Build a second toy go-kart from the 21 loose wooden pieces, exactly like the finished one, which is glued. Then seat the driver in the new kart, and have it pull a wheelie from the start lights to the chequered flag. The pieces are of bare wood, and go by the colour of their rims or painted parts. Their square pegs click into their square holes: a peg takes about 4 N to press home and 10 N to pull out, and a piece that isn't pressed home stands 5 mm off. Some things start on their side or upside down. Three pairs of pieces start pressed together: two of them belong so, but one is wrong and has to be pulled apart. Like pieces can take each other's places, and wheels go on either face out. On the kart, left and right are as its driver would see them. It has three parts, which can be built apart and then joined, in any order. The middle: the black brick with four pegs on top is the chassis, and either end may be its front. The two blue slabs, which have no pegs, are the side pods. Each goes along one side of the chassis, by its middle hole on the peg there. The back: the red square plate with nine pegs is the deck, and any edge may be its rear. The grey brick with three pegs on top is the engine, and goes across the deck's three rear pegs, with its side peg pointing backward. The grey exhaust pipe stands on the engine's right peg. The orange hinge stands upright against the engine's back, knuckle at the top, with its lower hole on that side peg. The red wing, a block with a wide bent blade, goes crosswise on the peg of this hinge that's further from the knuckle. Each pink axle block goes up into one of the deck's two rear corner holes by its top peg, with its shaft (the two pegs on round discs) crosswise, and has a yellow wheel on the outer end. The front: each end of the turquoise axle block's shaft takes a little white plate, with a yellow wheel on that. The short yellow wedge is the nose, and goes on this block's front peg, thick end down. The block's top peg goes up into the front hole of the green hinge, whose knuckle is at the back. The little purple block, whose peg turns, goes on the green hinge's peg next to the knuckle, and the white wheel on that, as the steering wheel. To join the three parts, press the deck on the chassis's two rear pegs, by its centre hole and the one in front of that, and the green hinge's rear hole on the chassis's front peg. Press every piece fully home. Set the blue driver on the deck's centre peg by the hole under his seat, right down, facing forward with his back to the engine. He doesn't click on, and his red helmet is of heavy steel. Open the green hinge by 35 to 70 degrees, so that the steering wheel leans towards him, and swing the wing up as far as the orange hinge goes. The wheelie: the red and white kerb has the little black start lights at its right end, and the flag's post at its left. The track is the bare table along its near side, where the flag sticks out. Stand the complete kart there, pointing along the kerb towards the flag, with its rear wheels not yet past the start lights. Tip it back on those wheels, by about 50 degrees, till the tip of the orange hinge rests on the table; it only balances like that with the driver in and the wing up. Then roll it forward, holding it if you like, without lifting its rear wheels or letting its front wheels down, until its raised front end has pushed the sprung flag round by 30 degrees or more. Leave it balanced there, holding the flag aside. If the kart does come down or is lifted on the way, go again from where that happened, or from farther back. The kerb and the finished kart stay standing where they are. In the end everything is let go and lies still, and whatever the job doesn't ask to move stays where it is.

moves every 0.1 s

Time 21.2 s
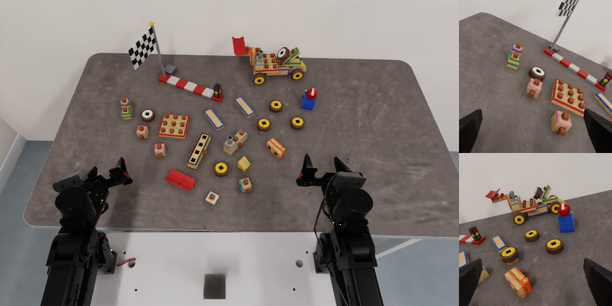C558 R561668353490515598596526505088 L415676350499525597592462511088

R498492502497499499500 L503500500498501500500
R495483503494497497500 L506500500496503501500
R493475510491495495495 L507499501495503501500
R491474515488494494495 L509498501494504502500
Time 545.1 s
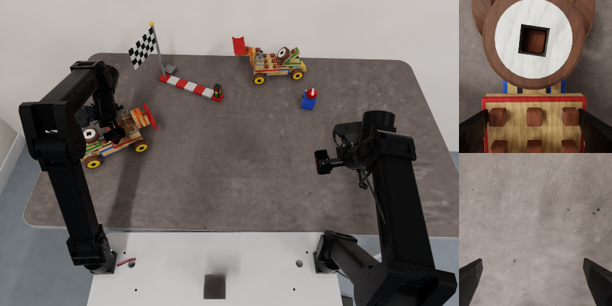C558 R573671350494591541599499516087 L403695388482598492452498588077

L492503492496500505490
L493502493496500504490
L495501494497500503490
L495501495497500503490
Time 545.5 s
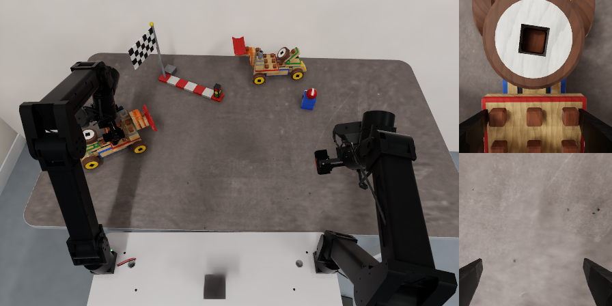C558 R573671350494591541599499516087 L402695387480597490452499588077

L496501496497500502490
L498501497
L499501497
L500501498
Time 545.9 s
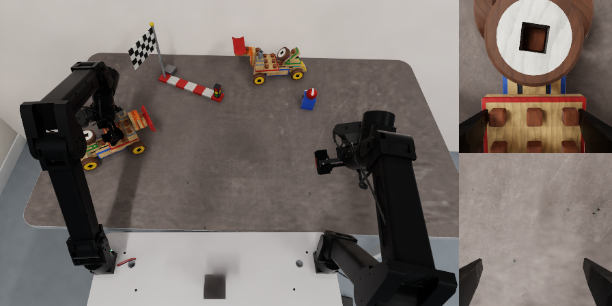C558 R573671350494591541599499516087 L401695386478597489452499588077

hold
hold
hold
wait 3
L501500500500500499514
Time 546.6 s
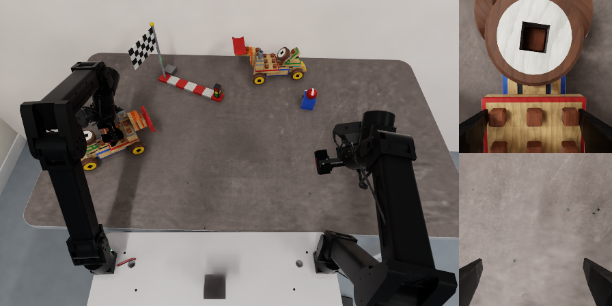C558 R573671350494591541599499516087 L400695386478597488452500588078

L501500500500500499512
L502500500500500499510
L502501503
L501501503
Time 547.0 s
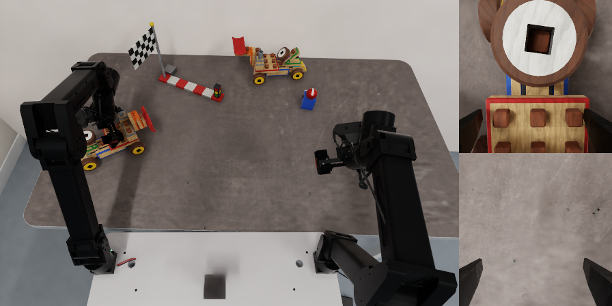C558 R573671350494591541599499516087 L401695385478597487452501588088

L501501503
hold
R501498504 L502490502
R502498508500501500500 L504479503
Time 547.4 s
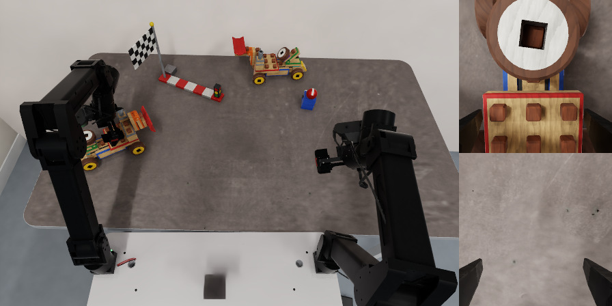C558 R573671351494591541599499515087 L401693387478597489452499588088

R503497512 L505474498500507499500
R503497514500503499500 L504476491499513497500
R504496518501504499500 L503479488499518496500
R505496521500504499500 L501481487499520495500
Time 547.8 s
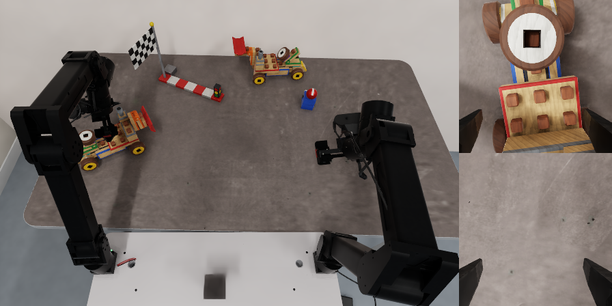C558 R574670357495591541599499513087 L402684384481598493467500594088

R506496524500504500500 L501485487500522495500
R505496526501504500500 L501486488500522495500
R505497527501505499492 L502487490502523496500
R505498528501505499492 L501487489502523496500
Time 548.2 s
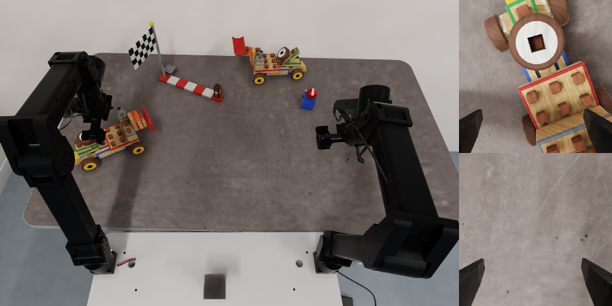C558 R575668367497591542600499509082 L403678379486599498494501600088

R505500528501505499490 L501488489503523497500
R505500528501505499494 L501489489503522497500
R504501529501505499492 L502490490503523498500
R504502529501505499494 L502490490504523498500
